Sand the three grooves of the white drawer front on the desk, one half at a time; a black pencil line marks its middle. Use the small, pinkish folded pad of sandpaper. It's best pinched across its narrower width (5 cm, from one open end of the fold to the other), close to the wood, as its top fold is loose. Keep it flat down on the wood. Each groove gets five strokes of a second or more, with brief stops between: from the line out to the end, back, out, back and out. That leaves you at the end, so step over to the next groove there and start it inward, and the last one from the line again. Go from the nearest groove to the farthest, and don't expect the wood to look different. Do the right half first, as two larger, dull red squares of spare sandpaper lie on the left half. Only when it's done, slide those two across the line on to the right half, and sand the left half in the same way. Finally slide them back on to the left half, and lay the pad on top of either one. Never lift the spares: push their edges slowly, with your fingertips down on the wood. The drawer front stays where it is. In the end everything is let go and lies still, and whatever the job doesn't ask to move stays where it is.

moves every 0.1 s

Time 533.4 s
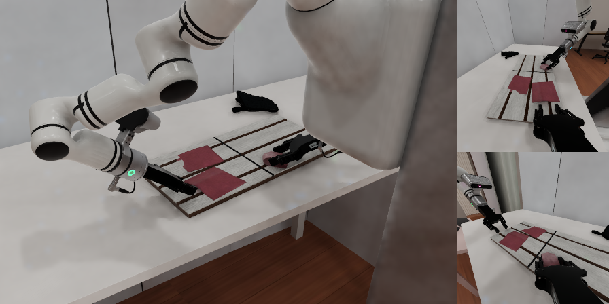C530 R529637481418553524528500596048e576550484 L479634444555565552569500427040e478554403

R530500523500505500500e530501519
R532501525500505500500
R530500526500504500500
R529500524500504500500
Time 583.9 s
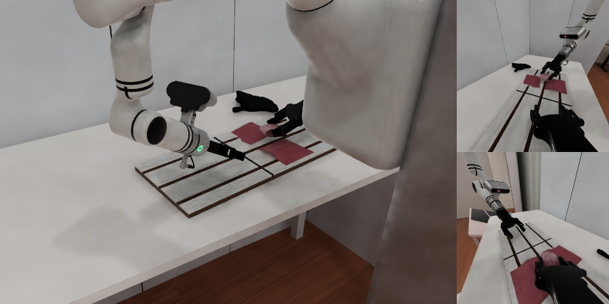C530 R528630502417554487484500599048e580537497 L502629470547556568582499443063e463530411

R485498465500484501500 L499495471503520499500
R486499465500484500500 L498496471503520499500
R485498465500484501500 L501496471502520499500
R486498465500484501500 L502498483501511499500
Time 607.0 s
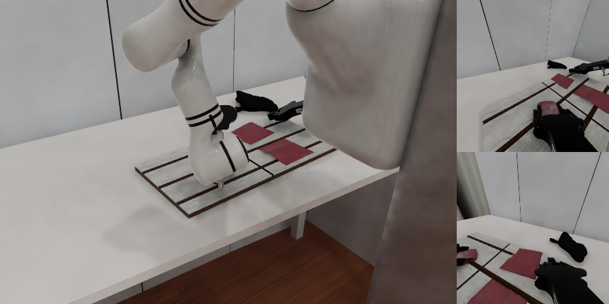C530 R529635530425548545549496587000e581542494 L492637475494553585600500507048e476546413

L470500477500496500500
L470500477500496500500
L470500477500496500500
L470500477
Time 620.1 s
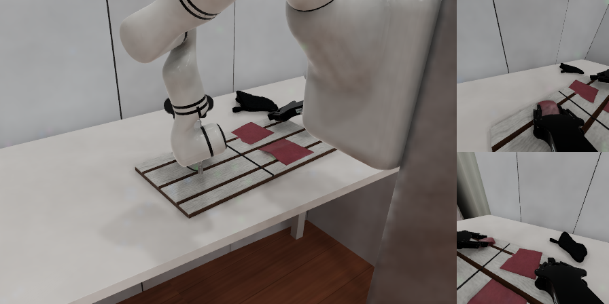C530 R529635530425548545549496587000e581542494 L478638488489553584599500513048e475542416

L469500476
L469500476
L469500476
L468500476
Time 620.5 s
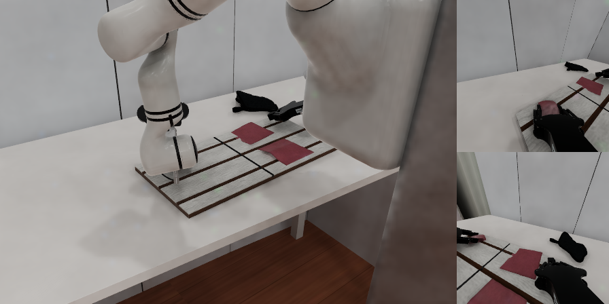C530 R529635530425548545549496587000e581542494 L467638479489553584599500513048e469541410

L469500476e492499489
L470500477e494500490
L473499480
L484499488
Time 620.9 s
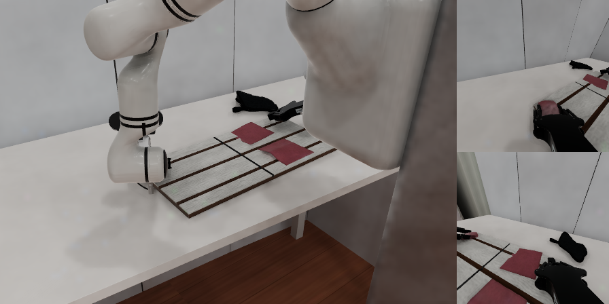C530 R529635530425548545549496587000e581542494 L455638470488553584599500514048e466541406

L494499495
hold
hold
L511500508
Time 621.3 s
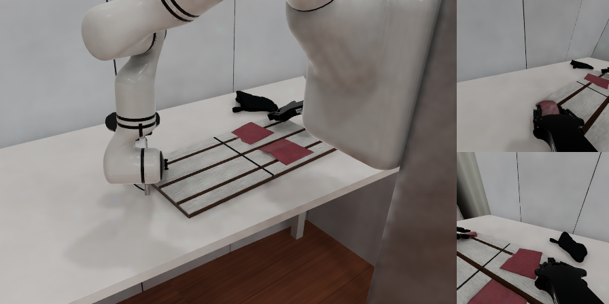C530 R529635530425548545549496587000e581542494 L455638470488553584599501514048e466541406

L521500516
L530500522
L531501523
L532501523
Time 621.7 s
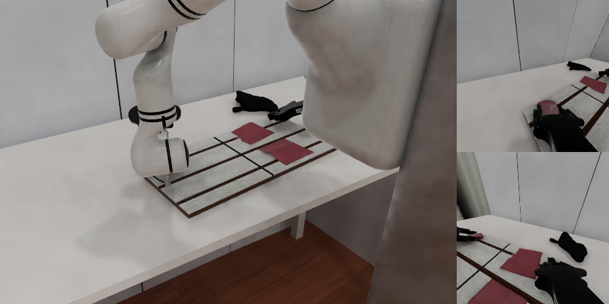C530 R529635530425548545549496587000e581542494 L465637478488553584599501514048e470541411

L532501523
L532501522e520502521
L533501522e521502520
L534500524
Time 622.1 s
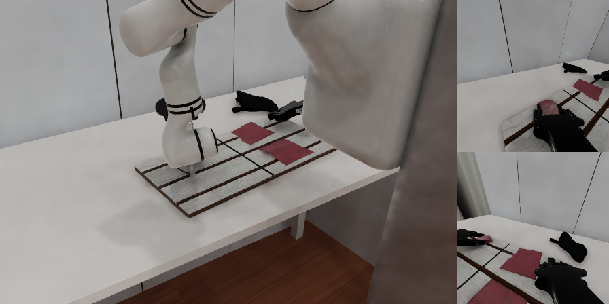C530 R529635530425548545549496587000e581542494 L477638488488553584599501514048e477542418

L534501523
L531500523
L532500523
L532501523
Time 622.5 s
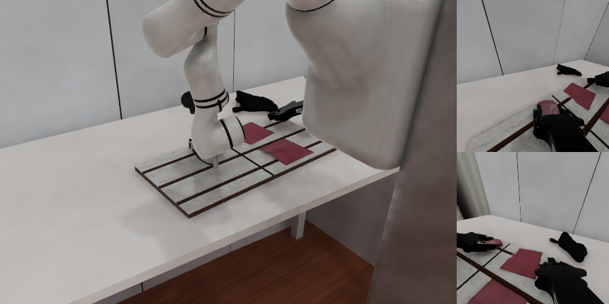C530 R529635530425548545549496587000e581542494 L487637496488553584599501514048e484542422

L527501518
L522501513
L511500507
L505500502
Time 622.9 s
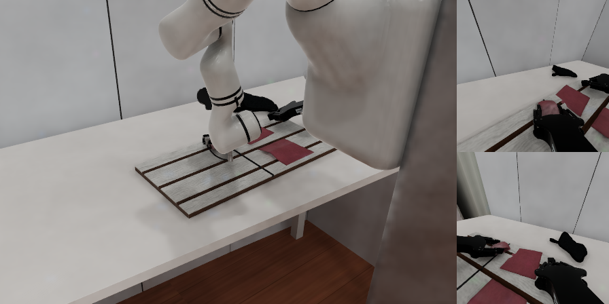C530 R529635530425548545549496587000e581542494 L495638501488553584599500514048e489543425

hold
hold
L490500492
L480500484
L471500479e475499485
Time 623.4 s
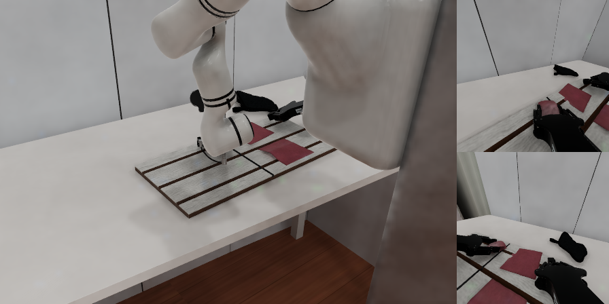C530 R529635530425548545549496587000e581542494 L491638497489553584599500513048e485543423

L469500477e474499484
L467500476
L468500476
L469500476
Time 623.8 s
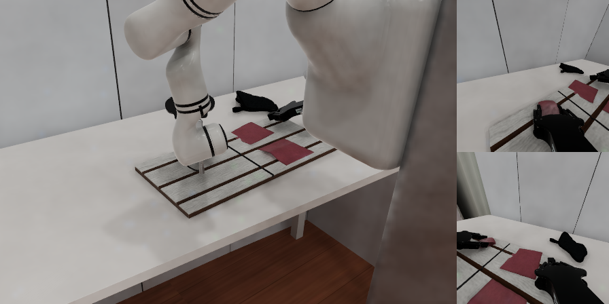C530 R529635530425548545549496587000e581542494 L479638488489553584599500513048e477542417

L469500477
L469500477
L469500476
L471500478
